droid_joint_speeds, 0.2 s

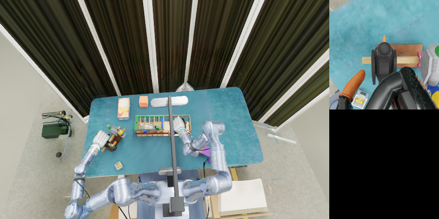R joints 101 -69 4 -124 16 77 -74, 421 -99 199, 0 0 -100, 85 53 0, 50, tips -41 87 122, -59 128 142, -43 77 79, -57 76 66, -73 78 57. L joints 17 -79 -83 -92 39 -24 120, 367 459 164, 11 12 -99, 86 -52 3, 66, tips 17 83 132, 33 143 143, 30 84 80, 44 81 69, 59 84 56. Camera -103 22 1354, 51 -1 -86, -6 -100 -2

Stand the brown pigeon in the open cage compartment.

[0.35, -0.06, 0.26, 0.67, 1.07, -0.10, -0.23, 1.00, 0.000, 0.000, 0.000, 0.000, 0.000, 0.000, 0.000, 0.000, 0.000, 0.000, 0.000, 0.000, 0.000, 0.000, 0.000, 0.00, 0.00, 0.00, 0.00, 0.00, 0.00, 0.00, 0.30, 0.000, 0.000, 0.000, 0.000, 0.000, 0.000, 0.000, 0.000, 0.000, 0.000, 0.000, 0.000, 0.000, 0.000, 0.000]
